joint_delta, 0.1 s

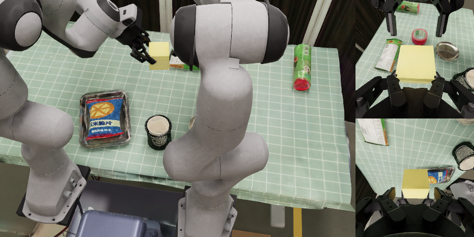R joints 19 0 -10 -132 47 118 13, 462 -42 254, -15 63 -76, -97 -23 0, 85. L joints -5 -7 -12 -148 -68 142 71, 443 31 215, 14 -63 -76, -97 -22 0, 61. Camera -462 -258 1155, 56 13 -82, 21 -98 0

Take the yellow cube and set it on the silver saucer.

R500500500494500504500501 L500500500500500500500499
